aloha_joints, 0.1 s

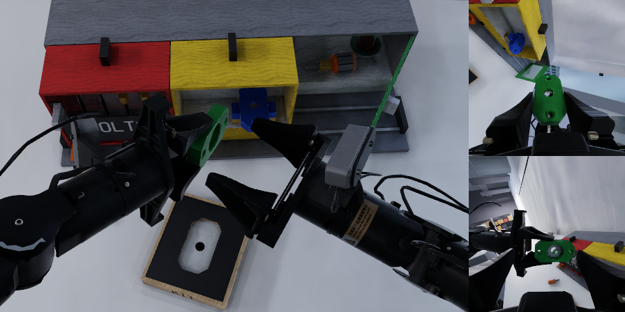R joints 38 78 -34 -33 -50 45, 254 12 285, 48 87 9, 84 -43 -32, 98. L joints -34 63 -42 -84 12 -12, 279 59 271, 68 -65 -34, 33 -14 93, 46. Camera -9 17 755, 48 0 -88, 1 -100 0
[-0.589, 1.094, -0.734, -1.462, 0.202, -0.216, 0.47, 0.670, 1.365, -0.595, -0.571, -0.869, 0.788, 1.00]

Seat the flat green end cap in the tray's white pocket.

[-0.582, 1.048, -0.732, -1.429, 0.238, -0.282, 0.40, 0.670, 1.365, -0.595, -0.571, -0.869, 0.788, 1.00]
